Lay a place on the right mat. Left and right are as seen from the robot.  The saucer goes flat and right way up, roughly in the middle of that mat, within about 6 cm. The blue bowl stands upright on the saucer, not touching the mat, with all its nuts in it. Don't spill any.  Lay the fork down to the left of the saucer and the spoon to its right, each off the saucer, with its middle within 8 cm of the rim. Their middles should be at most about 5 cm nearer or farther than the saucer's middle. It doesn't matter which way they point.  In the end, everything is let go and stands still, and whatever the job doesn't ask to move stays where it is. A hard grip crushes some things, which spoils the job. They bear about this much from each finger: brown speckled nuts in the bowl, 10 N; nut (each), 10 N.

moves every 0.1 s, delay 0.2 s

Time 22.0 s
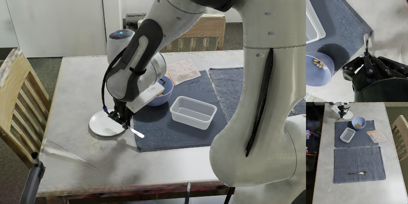C539 R474695457499600501435500424008e535548399

R509436488
R509461487
R508483487
R507496487
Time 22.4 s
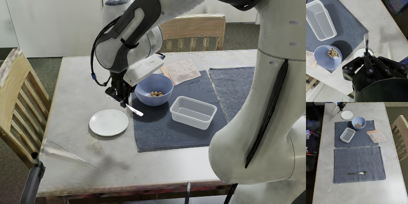C539 R474673458500600502435501424008e539540386

R506500488497499501492
R504498491
R503495495
R501494498
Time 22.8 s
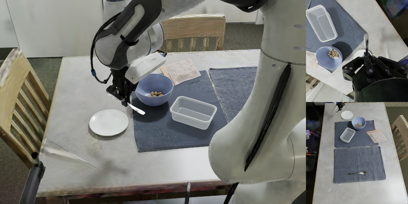C539 R475672455500600500436500423008e540538383

R500495499
R500497500
hold
hold
